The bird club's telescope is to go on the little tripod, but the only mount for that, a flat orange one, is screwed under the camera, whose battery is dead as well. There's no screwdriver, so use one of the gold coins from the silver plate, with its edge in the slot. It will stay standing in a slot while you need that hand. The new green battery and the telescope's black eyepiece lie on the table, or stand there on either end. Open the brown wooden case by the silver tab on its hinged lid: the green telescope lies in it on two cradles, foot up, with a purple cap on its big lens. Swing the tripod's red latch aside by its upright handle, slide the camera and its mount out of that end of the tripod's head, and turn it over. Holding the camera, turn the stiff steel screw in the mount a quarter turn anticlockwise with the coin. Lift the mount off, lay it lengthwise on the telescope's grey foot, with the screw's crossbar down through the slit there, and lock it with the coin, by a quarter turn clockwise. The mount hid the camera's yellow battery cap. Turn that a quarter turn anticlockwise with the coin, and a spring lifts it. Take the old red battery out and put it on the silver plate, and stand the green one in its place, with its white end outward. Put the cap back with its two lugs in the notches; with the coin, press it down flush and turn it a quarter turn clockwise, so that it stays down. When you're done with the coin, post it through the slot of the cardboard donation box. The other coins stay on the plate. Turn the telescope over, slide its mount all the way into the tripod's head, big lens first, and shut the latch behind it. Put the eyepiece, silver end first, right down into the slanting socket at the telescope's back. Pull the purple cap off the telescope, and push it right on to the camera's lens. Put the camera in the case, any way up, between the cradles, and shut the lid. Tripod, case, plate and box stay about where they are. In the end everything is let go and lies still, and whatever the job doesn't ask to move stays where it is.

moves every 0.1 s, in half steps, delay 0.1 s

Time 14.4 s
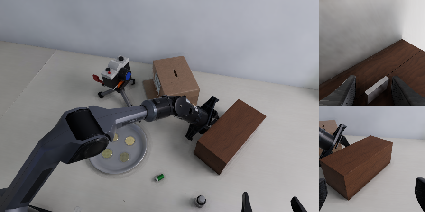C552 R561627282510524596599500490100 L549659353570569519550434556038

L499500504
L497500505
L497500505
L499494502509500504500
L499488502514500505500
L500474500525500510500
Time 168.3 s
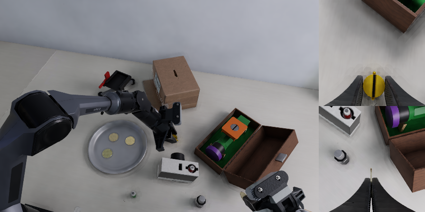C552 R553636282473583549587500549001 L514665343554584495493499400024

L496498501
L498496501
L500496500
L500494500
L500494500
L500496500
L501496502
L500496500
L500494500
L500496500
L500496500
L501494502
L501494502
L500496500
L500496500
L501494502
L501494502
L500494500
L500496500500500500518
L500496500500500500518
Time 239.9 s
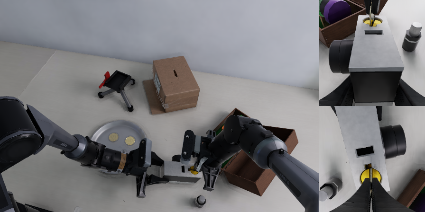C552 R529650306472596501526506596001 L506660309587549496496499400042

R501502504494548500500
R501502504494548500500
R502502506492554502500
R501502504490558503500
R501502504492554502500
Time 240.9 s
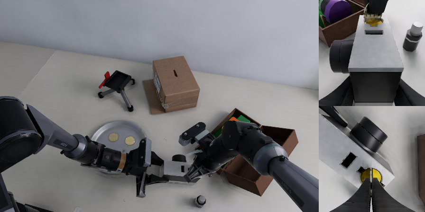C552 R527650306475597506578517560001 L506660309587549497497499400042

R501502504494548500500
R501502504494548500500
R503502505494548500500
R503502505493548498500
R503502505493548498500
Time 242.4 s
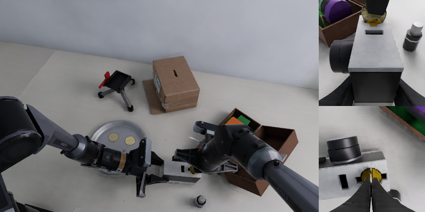C552 R526650307481598508596520482001 L506660309587549497497499400042

R505502505
R506502507501496498500
R507496504503492497500
R507490502503488497500
R507480496504488499500
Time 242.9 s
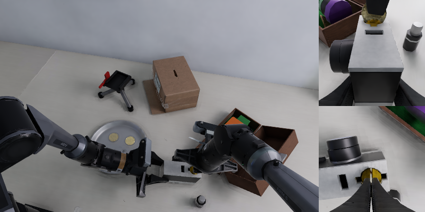C552 R526650307481598509597520484001 L506660309587549497497499400042

R508468490502490499500
R506466484502494499500
R506468482
R505476488
R504484493
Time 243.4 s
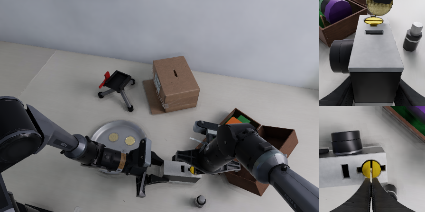C552 R526646305481598509597520488001 L506660309587549497497499400042

R503490495
R503492495
R503492495
R503492497
R503492495
R503492495
R503492495
R503492497
R503492495
R501494498
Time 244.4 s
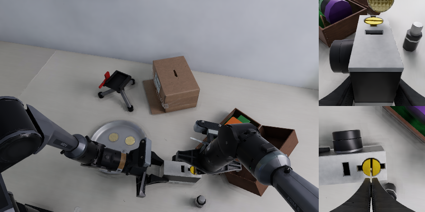C552 R526645305481598509597520489001 L506660309587549497497499400042

R501494498
R501494498
R501494498
R501494498
R502494499
R502496499
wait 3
R505488505504498499500
R511478510506498498500
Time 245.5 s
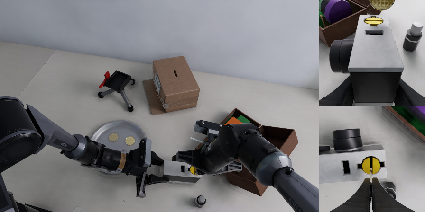C552 R527644305481598509597520489001 L506660309587549497497499400042

R517460524514498498500
R522448537520496497500
R520450561526494497500 L498494501
R519458578530492496500 L497486503500498500490
R514470575528492497500 L497484503
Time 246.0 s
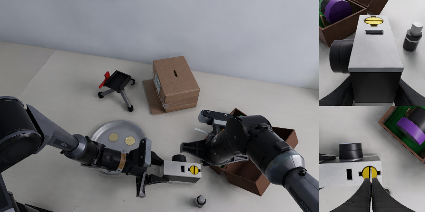C552 R529637310482597519598519493001 L506660309587550496497499400042

R510478582530492496500 L495472503
R509482589532492496500 L495462503
R509482597534492495500 L494456502
R510482601534494495500 L494456500504500499490
R509480603533494493500 L492458502508500500490
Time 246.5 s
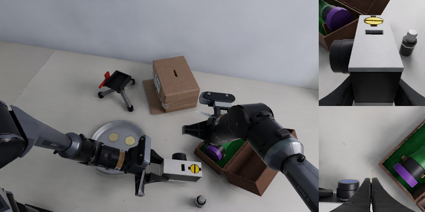C552 R531632326483591537598518502001 L506655308587550496496499400042

R508480599533494493500 L492462502513502501490
R502484599531494494500 L492468502519502503490
R496490600529494494500 L490474503524502504490
R491494600527494493500 L490476503528504505490
R487498599527494493500 L490478503530504504490
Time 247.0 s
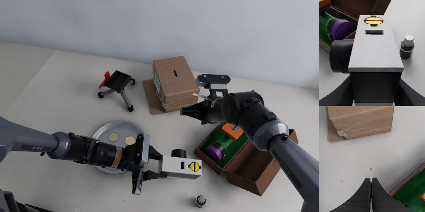C552 R531630344484583553599513509001 L504648308586551499493510401042

R483500598526494495500 L491478505532504504490
R478500597526494495500 L491478505532504504490
R476502595526494497500 L489478507532504504490
R471504595528492497500 L488476507533502506490
R469506593528492497500 L488476507533502506490
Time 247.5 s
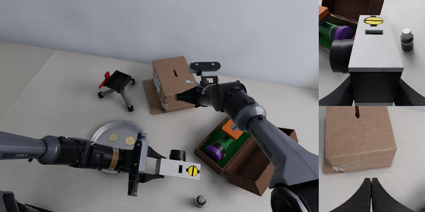C552 R528632363485575564599508513001 L503645307584554505486531406042

R465506592528492497500 L488476507535504505490
R462508591528492497500 L486476508535504507490
R465506580526492497500 L486478508531502506490
R470504566522494498500 L484478509534504510490
R475502554520494499500 L481476507538504511490
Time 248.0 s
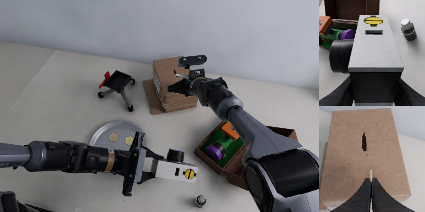C552 R522636380484565574598502519001 L500641307582556513478551417042

R483498536515496500500 L477476508543506513490
R489496522511498501500 L475476509543508515490
R493494512507498502500 L475478509542508518490
R494492510507498502500 L475478509541508520490
R494492508 L476480511541508522490
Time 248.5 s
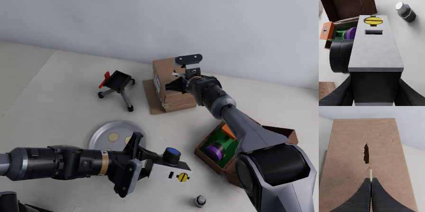C552 R520638384483561577598500521001 L496638307577559523465570438042

R494492508 L476480513539508523490
R494494508 L479480516538510525490
R496494507 L484478517536510526490
R496494507 L486478516535512530490
R496494507 L488480518534514532490
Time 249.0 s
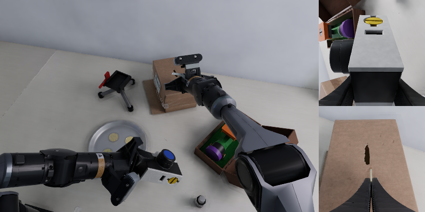C552 R520637385483561578598500521001 L492636307568566533444575464042

R494494508 L488484516530514535490
R494494508 L489488511524514537490
R494494508 L492492508522514537490
R496496507 L494494508521516540490
R496494507 L493500506517516541490
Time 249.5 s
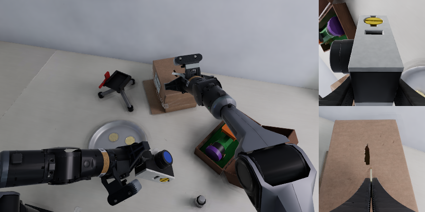C552 R520637385483560578598500521001 L491635308555575538423563487042

R497496505 L493504504516516543490
R497496505 L494506500512518544490
R497496505 L493506498510518545490
R497496503 L493506496508520545490
R497496503 L492508492507520548490
